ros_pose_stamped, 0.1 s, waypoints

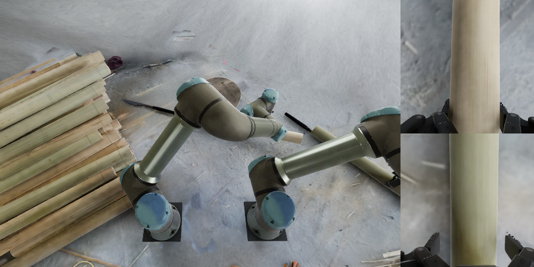R 208 -928 47, 0 0 -100, 65 -76 -1, 88. L 517 -272 61, 1 3 -100, 95 -33 0, 60. Camera -162 35 1107, 54 2 -84, 0 -100 -2
right_pose: {position: {x: 0.2085, y: -0.9284, z: 0.0468}, orientation: {x: -0.937, y: -0.349, z: 0.001, w: 0.003}}
right_gripper: {position: 0.0876}
left_pose: {position: {x: 0.5166, y: -0.2724, z: 0.0610}, orientation: {x: -0.814, y: -0.581, z: -0.015, w: 0.009}}
left_gripper: {position: 0.0604}

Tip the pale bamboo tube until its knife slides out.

right_pose: {position: {x: 0.2078, y: -0.9291, z: 0.0474}, orientation: {x: -0.937, y: -0.348, z: -0.002, w: 0.004}}
left_pose: {position: {x: 0.5105, y: -0.2844, z: 0.0330}, orientation: {x: -0.814, y: -0.581, z: -0.004, w: 0.005}}
left_gripper: {position: 0.0202}
